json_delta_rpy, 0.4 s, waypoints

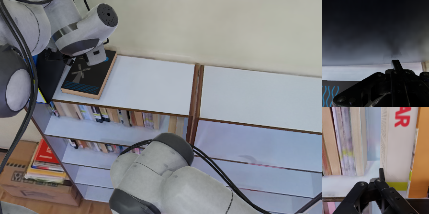R 425 -35 73, 100 1 0, 1 -100 0, 52. L 618 378 351, 19 60 -78, 98 -8 18, 0. Camera -102 -70 1210, 54 8 -84, 15 -99 0

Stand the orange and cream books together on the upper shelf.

{"right": {"position": {"x": 50.0, "y": 0.6, "z": -13.3}, "rotation": {"roll": -1.0, "pitch": 2.9, "yaw": -0.2}, "grip": 0.13}, "left": {"rotation": {"roll": 0.0, "pitch": 0.0, "yaw": 0.1}}}
